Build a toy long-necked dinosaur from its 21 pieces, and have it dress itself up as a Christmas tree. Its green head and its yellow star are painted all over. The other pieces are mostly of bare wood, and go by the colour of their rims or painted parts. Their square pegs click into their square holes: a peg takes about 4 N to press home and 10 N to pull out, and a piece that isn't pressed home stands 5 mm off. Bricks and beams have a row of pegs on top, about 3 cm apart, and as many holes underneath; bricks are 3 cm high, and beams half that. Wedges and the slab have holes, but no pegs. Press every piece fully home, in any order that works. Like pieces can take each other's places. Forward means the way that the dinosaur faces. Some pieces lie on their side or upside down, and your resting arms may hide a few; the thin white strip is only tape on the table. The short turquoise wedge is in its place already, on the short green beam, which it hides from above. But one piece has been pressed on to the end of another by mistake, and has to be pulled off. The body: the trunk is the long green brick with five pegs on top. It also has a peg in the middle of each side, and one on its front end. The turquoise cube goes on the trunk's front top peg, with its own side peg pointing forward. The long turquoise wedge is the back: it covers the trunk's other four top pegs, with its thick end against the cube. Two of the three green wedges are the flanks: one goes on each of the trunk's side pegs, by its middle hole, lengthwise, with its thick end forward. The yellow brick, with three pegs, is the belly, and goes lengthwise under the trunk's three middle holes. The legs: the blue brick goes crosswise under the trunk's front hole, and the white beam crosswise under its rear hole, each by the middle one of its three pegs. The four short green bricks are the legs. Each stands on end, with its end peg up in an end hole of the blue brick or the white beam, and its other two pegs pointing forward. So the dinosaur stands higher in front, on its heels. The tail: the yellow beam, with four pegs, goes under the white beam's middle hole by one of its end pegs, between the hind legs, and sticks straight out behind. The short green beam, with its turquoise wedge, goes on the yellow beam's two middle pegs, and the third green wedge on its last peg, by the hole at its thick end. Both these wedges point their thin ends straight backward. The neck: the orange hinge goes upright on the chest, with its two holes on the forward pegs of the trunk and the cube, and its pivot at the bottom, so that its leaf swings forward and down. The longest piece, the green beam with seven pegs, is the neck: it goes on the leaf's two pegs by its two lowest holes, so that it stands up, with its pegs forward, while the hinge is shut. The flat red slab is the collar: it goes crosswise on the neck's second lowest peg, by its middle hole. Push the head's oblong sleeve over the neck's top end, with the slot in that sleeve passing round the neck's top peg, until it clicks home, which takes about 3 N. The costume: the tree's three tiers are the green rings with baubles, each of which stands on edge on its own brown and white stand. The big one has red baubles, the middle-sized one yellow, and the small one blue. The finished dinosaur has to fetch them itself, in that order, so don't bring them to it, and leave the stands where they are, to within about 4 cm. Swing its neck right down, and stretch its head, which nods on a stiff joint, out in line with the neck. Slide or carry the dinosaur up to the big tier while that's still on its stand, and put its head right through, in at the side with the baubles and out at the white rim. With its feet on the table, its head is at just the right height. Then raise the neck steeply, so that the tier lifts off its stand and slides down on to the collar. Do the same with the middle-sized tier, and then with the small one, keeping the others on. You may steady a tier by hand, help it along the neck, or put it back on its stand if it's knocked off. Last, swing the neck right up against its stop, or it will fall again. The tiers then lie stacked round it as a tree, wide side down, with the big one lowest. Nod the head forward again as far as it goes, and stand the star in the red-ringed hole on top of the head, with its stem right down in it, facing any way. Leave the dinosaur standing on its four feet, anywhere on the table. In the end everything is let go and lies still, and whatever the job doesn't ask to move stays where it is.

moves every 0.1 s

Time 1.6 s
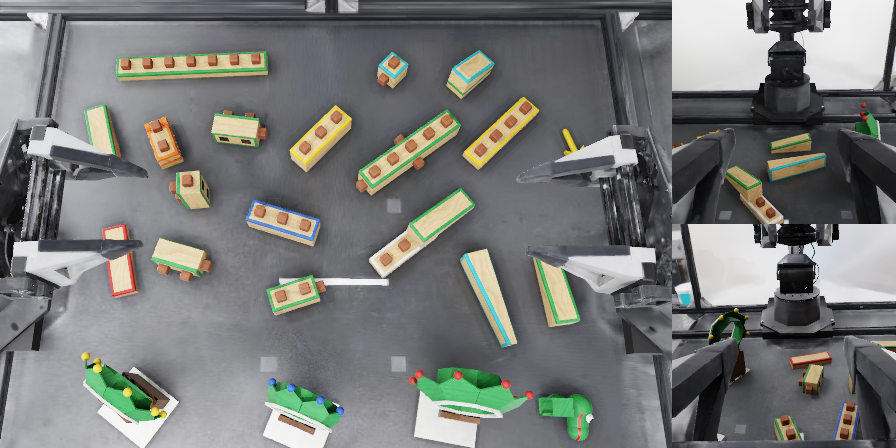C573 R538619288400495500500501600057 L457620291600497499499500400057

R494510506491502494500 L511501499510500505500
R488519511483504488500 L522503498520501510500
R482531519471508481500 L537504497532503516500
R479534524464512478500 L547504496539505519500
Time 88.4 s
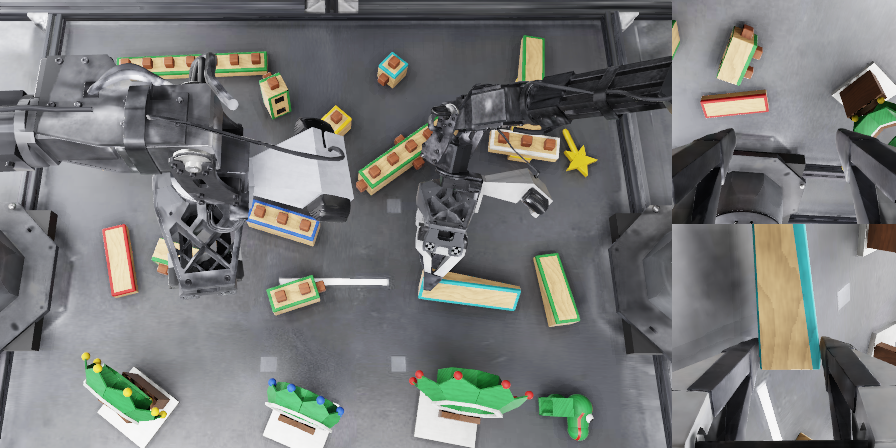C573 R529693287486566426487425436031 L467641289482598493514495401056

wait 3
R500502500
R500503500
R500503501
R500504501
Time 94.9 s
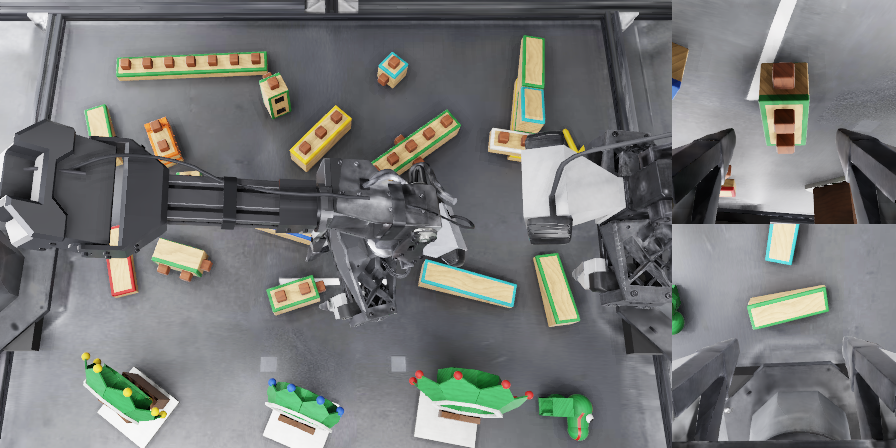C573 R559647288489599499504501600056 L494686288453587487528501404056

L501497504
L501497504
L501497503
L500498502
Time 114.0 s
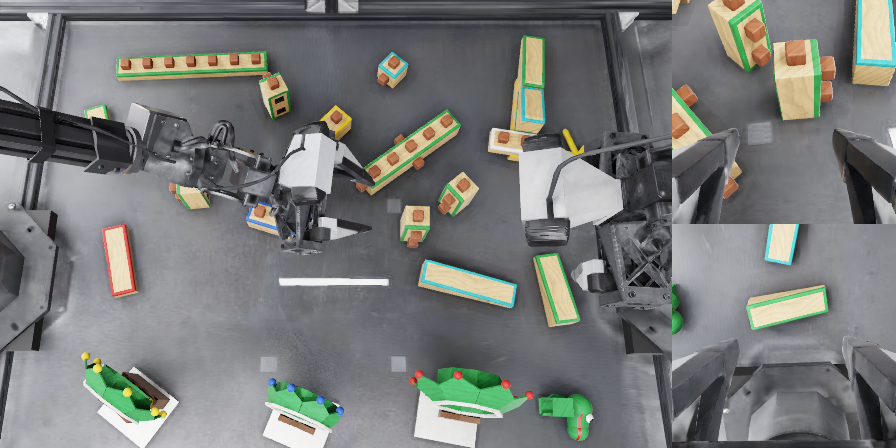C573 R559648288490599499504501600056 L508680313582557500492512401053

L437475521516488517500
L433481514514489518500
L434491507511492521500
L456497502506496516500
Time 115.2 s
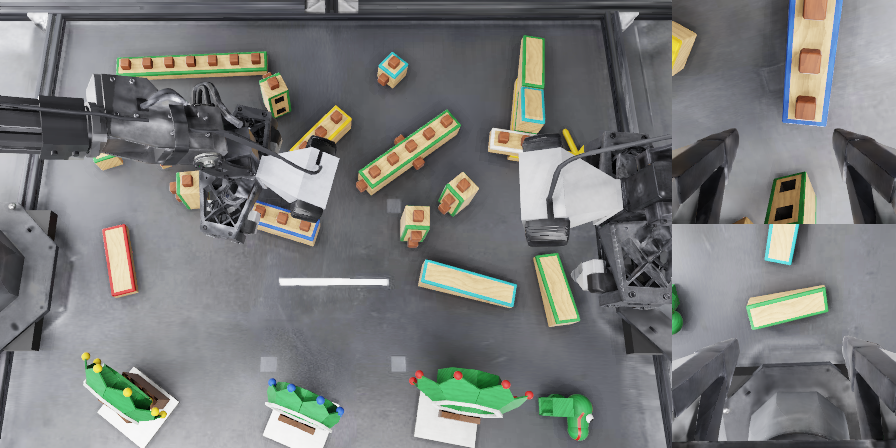C573 R559648288490599499504501600056 L475682315507600507473508404053

L513507486490507513500
L508503491495504507500
L505500496498502503500
L504499497
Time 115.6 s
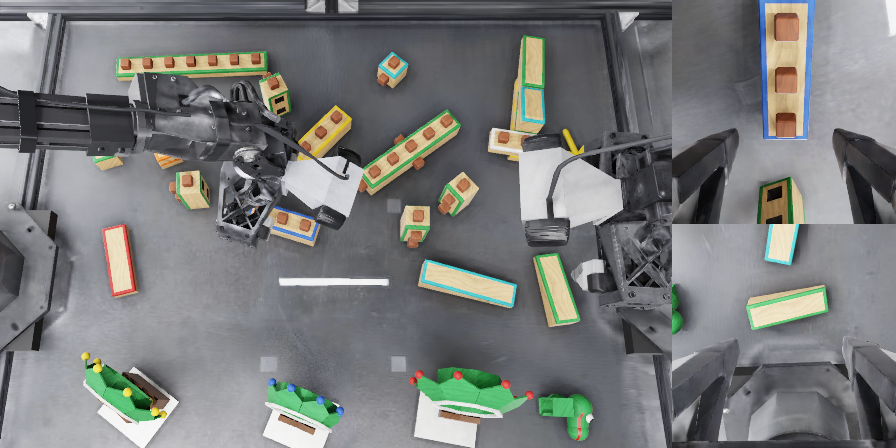C573 R559648288490599499504501600056 L477684312498600500469499405053

L503498498
L503499498
L503499498
L502498499
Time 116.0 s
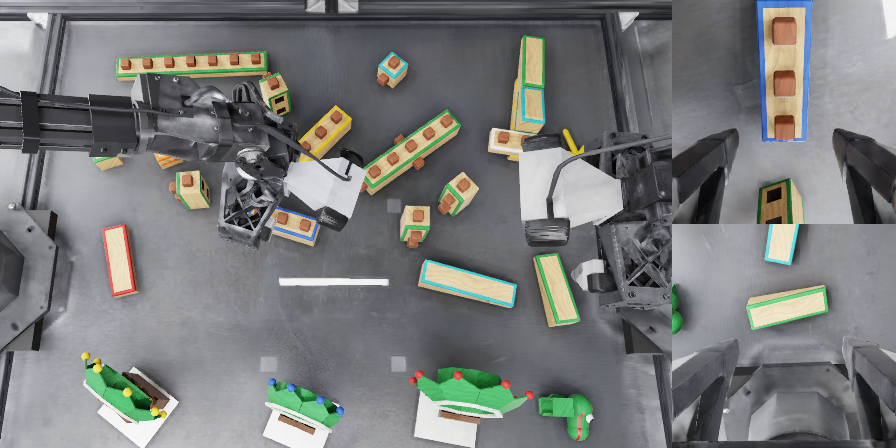C573 R559648288490599499504501600056 L478684312498600500468499405053

hold
hold
hold
L501511501499500500500
L502521501498500499500
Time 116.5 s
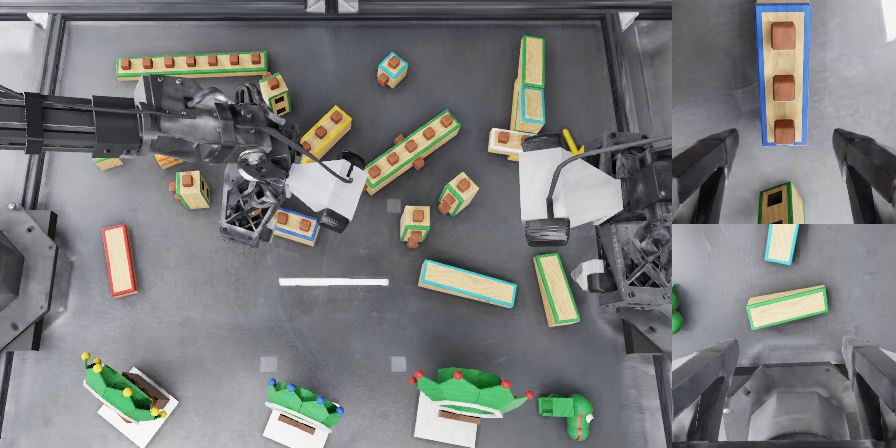C573 R559648288490599499504501600056 L478685312498600500467499405053

L501528501
L497530501
L495529501
L495526501
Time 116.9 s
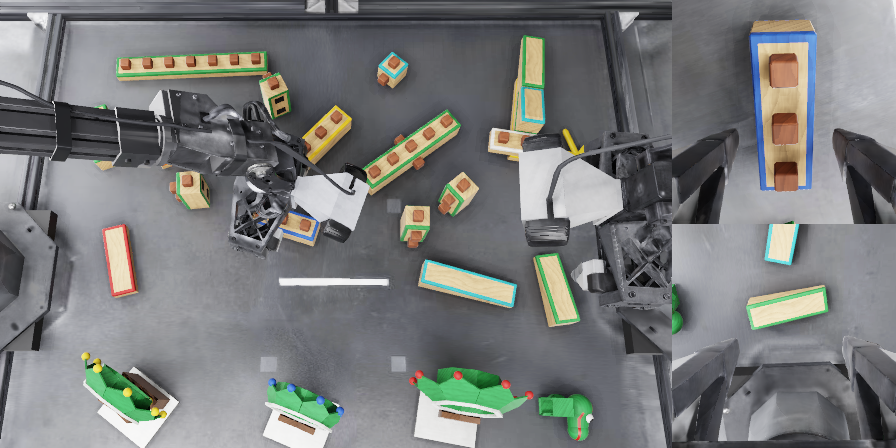C573 R559648288490599499504501600056 L480694311499600499467499406053

L494517501499498501494
L494509501500498501494
L494505502
L495503502
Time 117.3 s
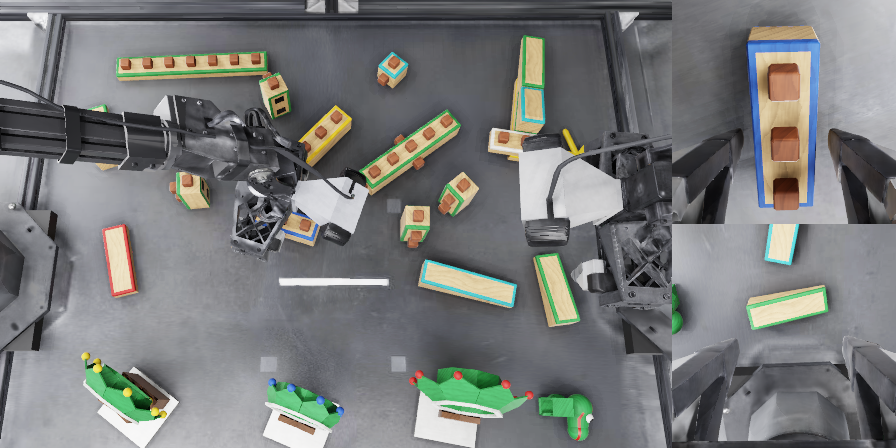C573 R559648288490599499504501600056 L480697311500600499467499406048

L494503502
L494503501
L496503501499499501492
L497502502499499501492
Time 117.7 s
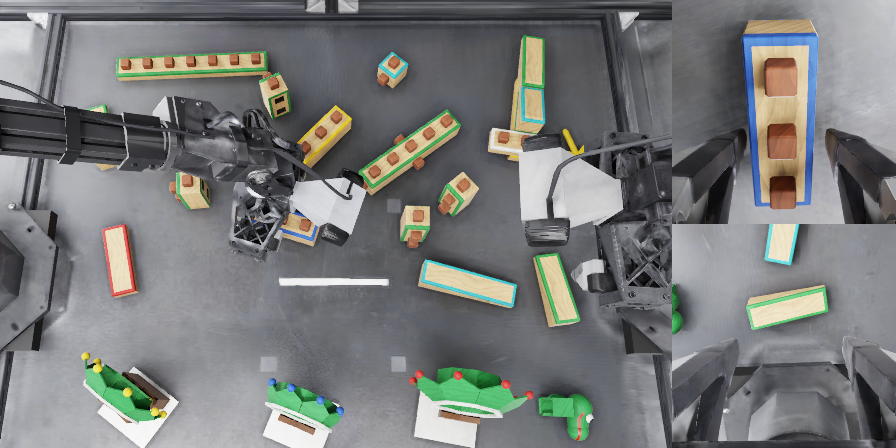C573 R559648288490599499504501600056 L479697311499600498468498405043

L499500502
hold
hold
hold
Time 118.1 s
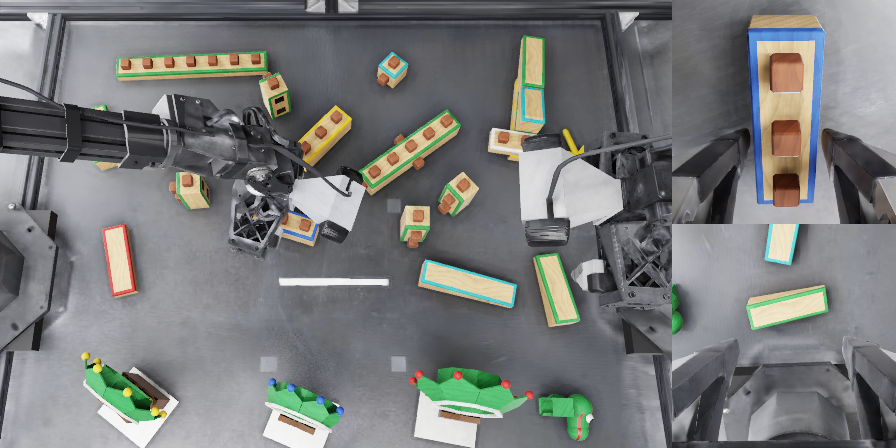C573 R559648288490599499504501600056 L478697312498600498469498405040

L501500500500501500460
L501500500500501500460
L500500500500500500470
L500500500500500500470
L500499500500500500470
L500487501500495500490
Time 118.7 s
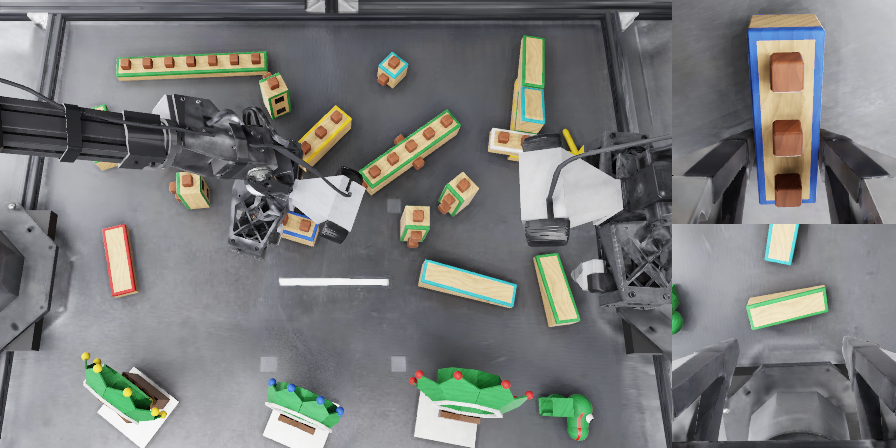C573 R559648288490599499504501600056 L478697311497600498469497405032

L499475502500489500490
L498466505501474499490
L498461509502463498490
L496463511502456498490
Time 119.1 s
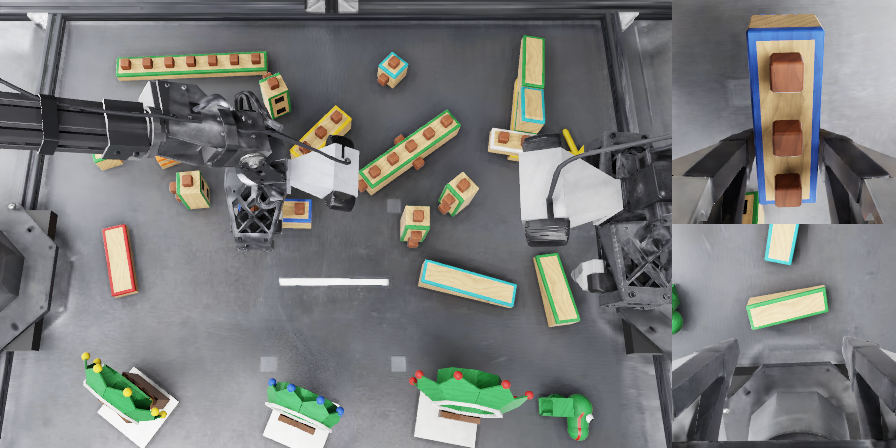C573 R559648288490599499504501600056 L475689313495600497504497400032

L495463512502453498490
L493467512502452498490
L492471511503452498490
L491477511503452498490
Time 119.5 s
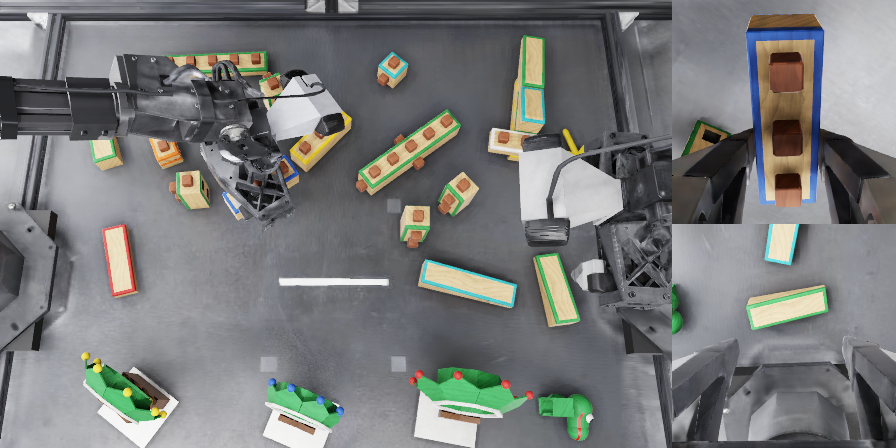C573 R559648288490599499504501600056 L472681316497600498562500421032

L489481510502452499490
L487487509502452499490
L486491509502453500490
L488493507502458499490
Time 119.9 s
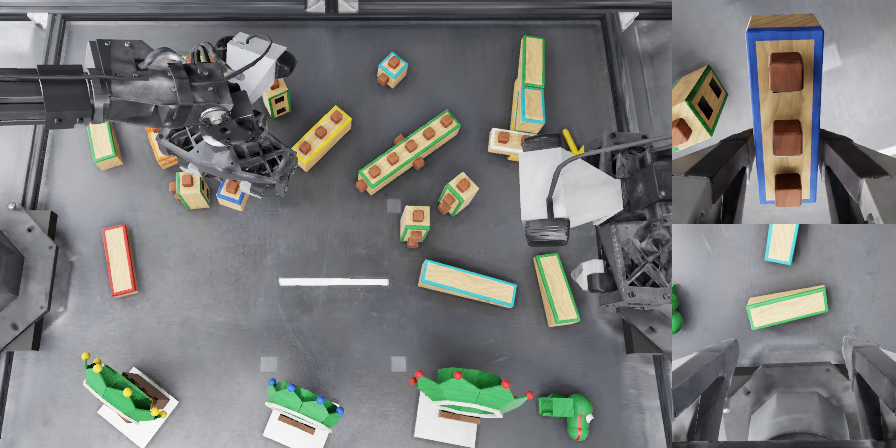C573 R559648288490599499504501600056 L468677319497600498596502471032

L488495507501463499490
L491496506501472499490
L493497504501479500490
L495497502501489500490
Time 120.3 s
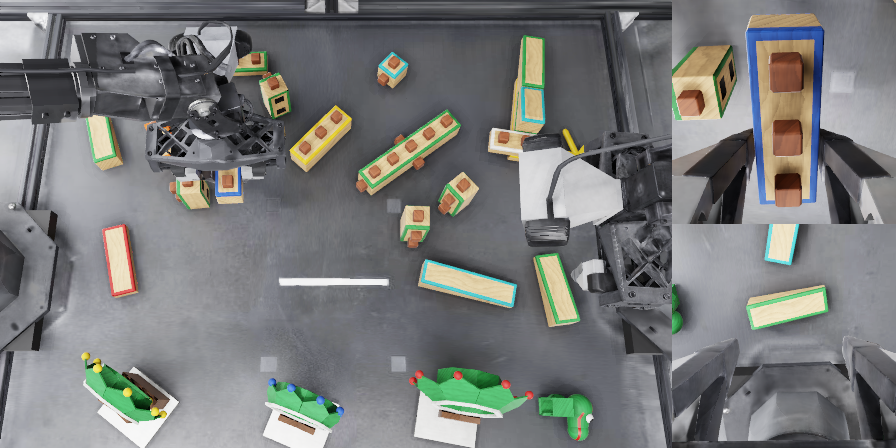C573 R559648288490599499504501600056 L466677320498600498600502505032

L497496501501496499490
L498497501
L498497502
L499497501
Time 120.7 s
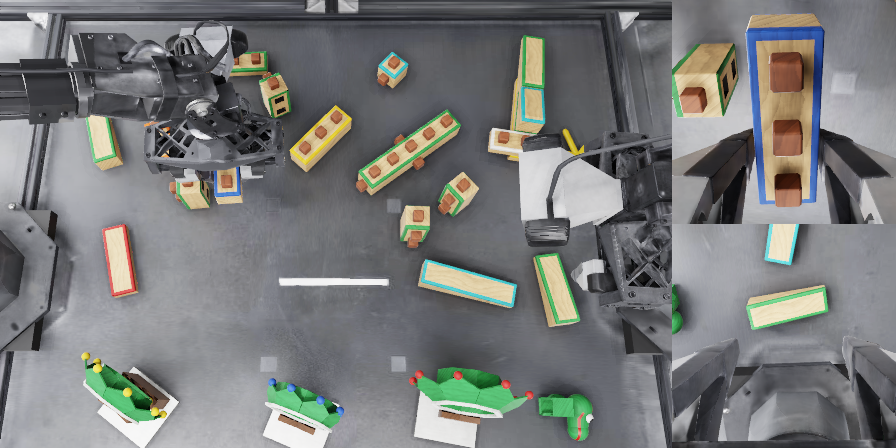C573 R559648288490599499504501600056 L465677320498600498600502506032

L498497501
L499498501
L499498502
L500499501
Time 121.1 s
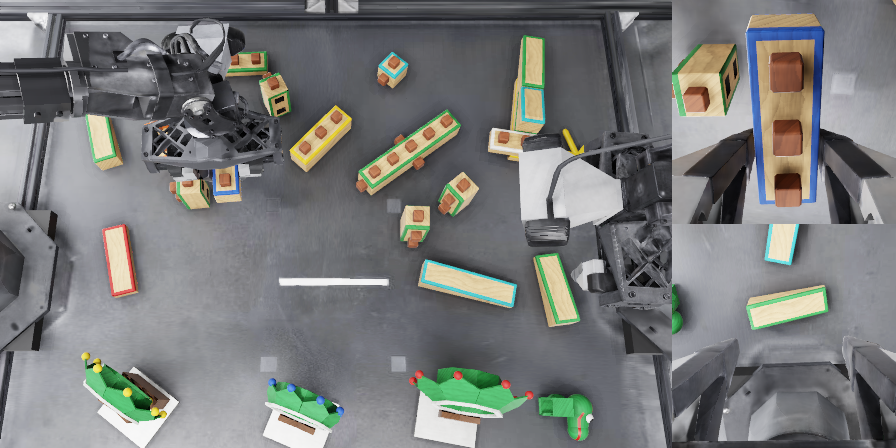C573 R559648288490599499504501600056 L465676320499600499600502507032

hold
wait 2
L487501503
L478501506
L478501507500500499490
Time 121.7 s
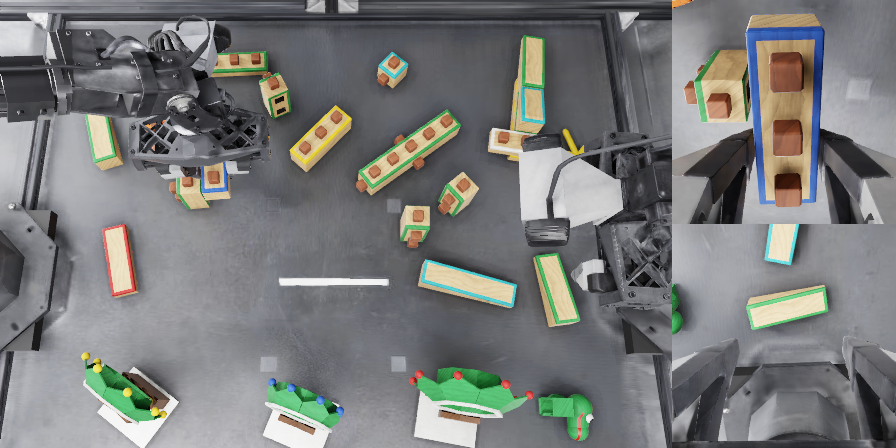C573 R559648288490599499504501600056 L461676322499600499600501507032

L481501506
L483502504
L484502503500500499490
L486502502
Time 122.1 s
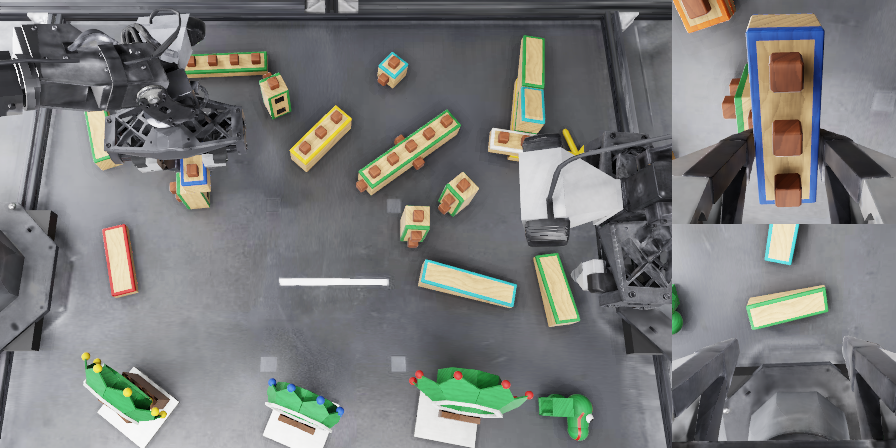C573 R559648288490599499504501600056 L455676324500600499600500508032

L490502501
L492502501
L494504501
L495506501
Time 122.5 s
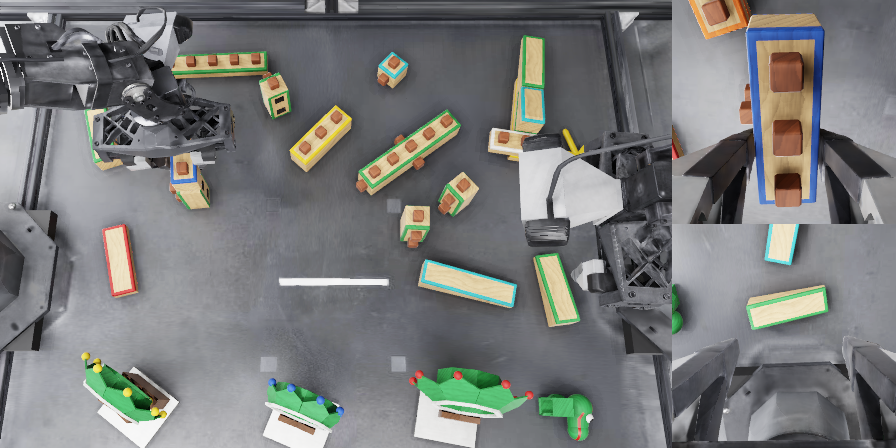C573 R559648288490599499504501600056 L452677324501600500600500508032

L495508500
L495508500
L497505500
L499503500
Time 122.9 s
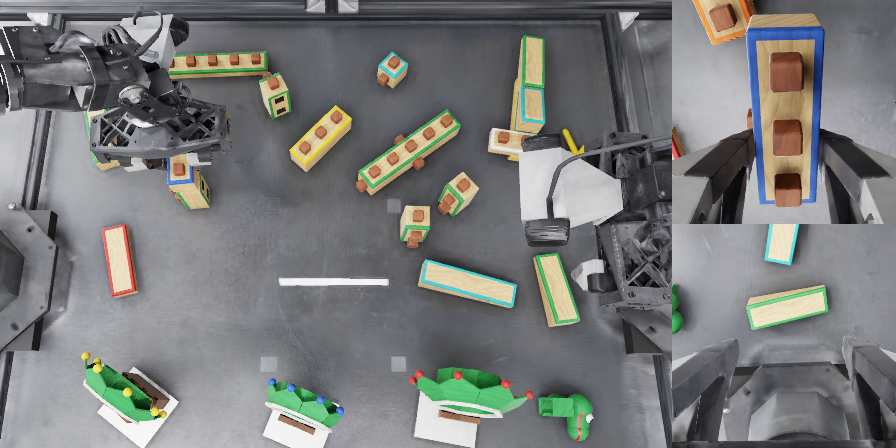C573 R559648288490599499504501600056 L451678325501600500600499508032

L500502499
L500502499
L500502498
L500502499
L499502499
hold
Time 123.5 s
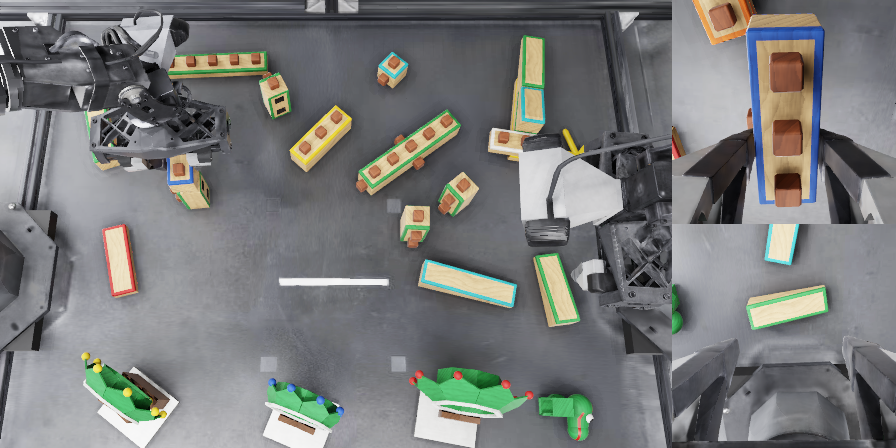C573 R559648288490599499504501600056 L450678325501600499600499508032

L499502499
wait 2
L501501500
L501502500
L501503499
L501502500
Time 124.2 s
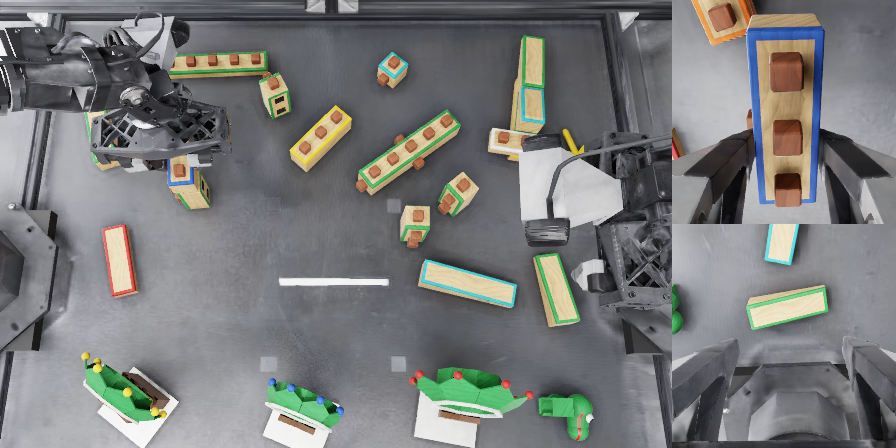C573 R559648288490599499504501600056 L451679325500600499600500508032

L501503499
L500503499
L500504499
L499506499
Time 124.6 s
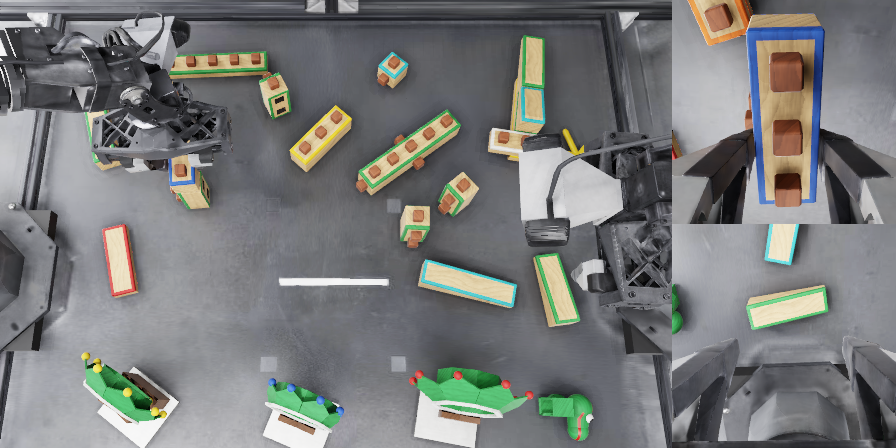C573 R559648288490599499504501600056 L451679325501600499600499508032

L499506499
L499507499
L499506499
L498506499
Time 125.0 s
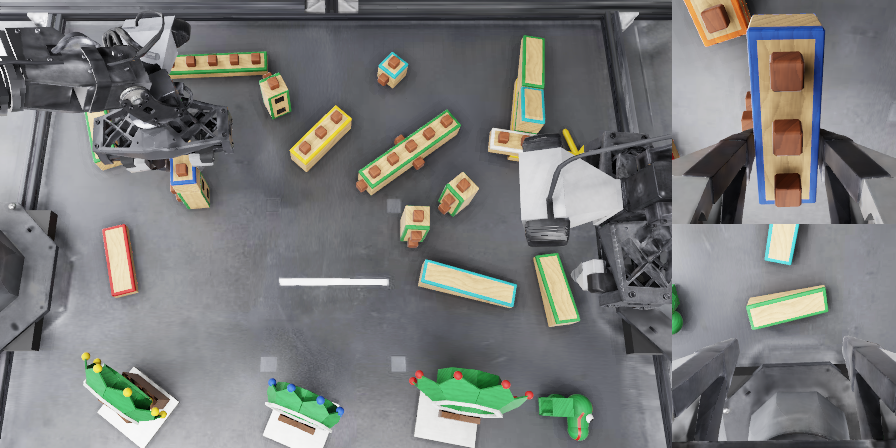C573 R559648288490599499504501600056 L451679325502600499600498508032

L498506499
L499506499
L498506499
L498506499
L498506499
L498505499
L498498499
L499491499
L497496500499500500490
L500499502
L501499504
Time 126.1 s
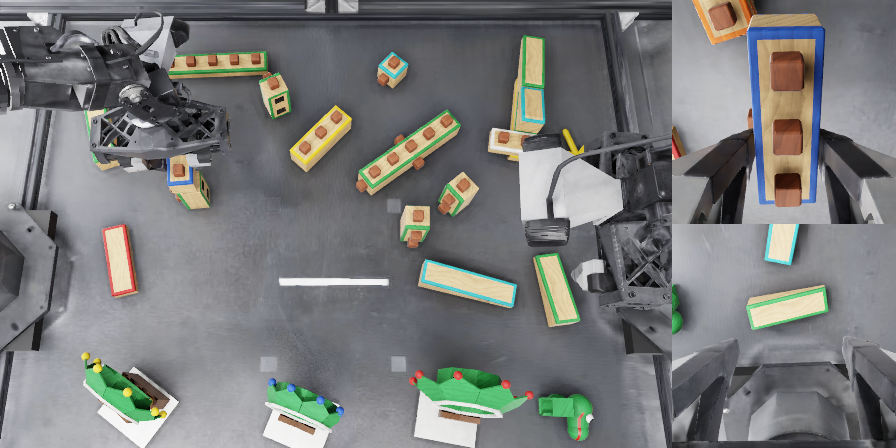C573 R559648288490599499504501600056 L450679325501600498600499507032

L501499502
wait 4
L500499501
L499500501
L500500501
L500502500
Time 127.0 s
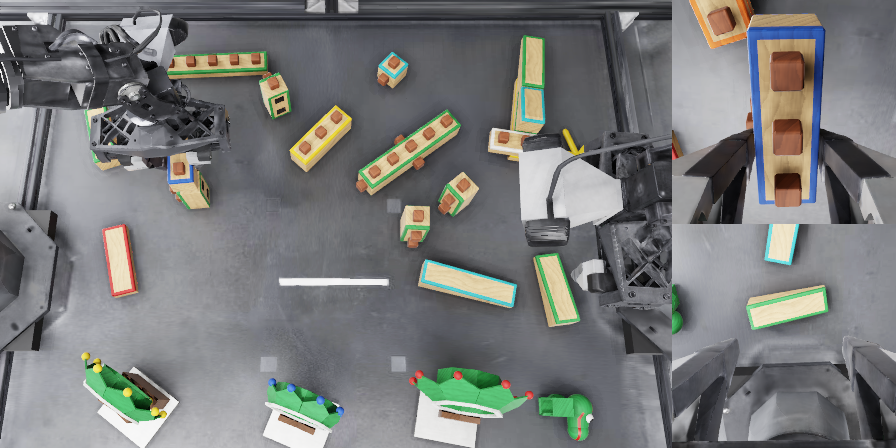C573 R559648288490599499504501600056 L450679325502600498600498508032

hold
L500502500
L500502500
L500503500
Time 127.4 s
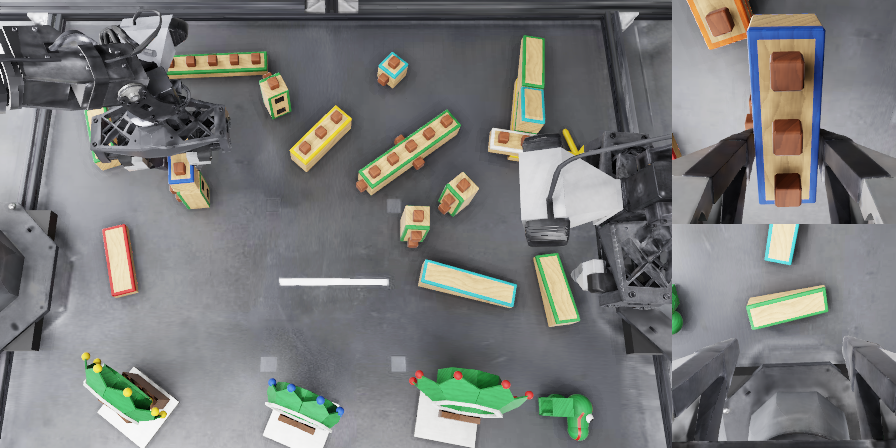C573 R559648288490599499504501600056 L451679325502600499600498508032

L500504500
L500503500
L500502500
L499503499
L499502500
L499502500
L500502499
L500502499
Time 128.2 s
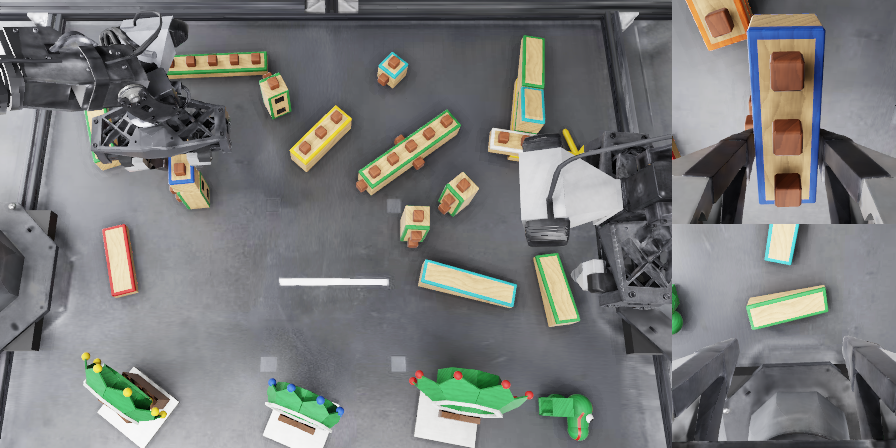C573 R559648288490599499504501600056 L451680325502600499600498508032

hold
hold
L500501500
L500504500
L500503500
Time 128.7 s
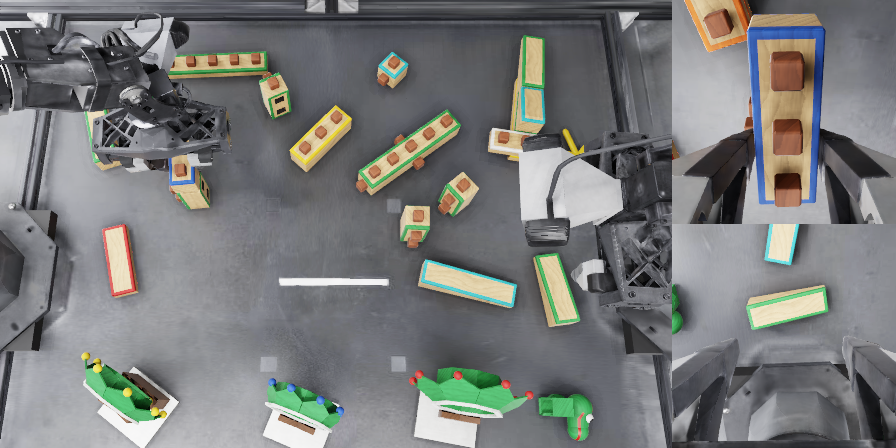C573 R559648288490599499504501600056 L451680325502600499600498508032

hold
hold
hold
L499503500
L499506499
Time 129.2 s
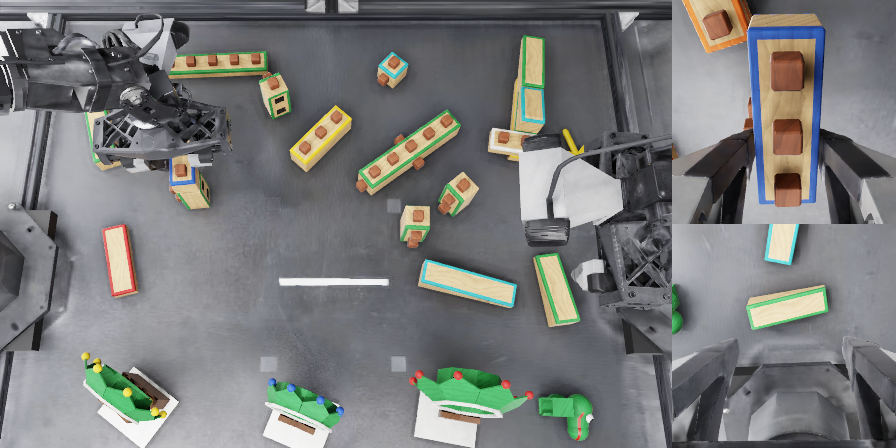C573 R559648288490599499504501600056 L451681325502600499600498508032

L497507499
L496508500500500502490
L497505500502500502490
L498504500504500502490
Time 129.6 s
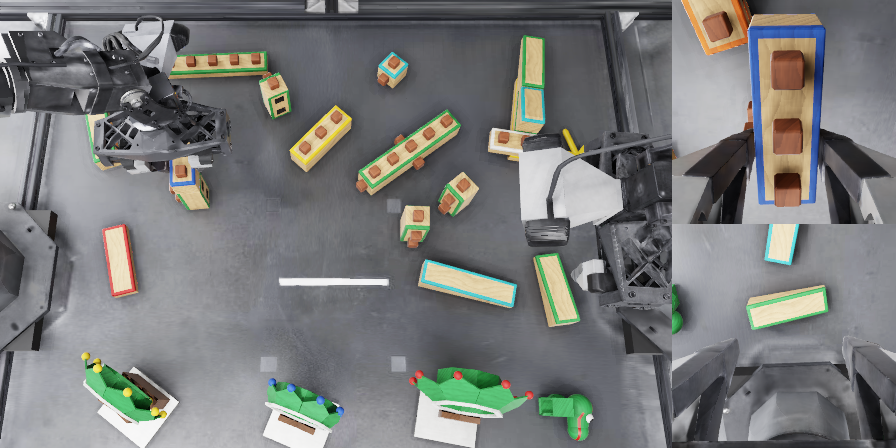C573 R559648288490599499504501600056 L451682325502600500600498508032

L498504500502501504490
L497505500498501505490
L497506500495500502490
L497506500493500499490
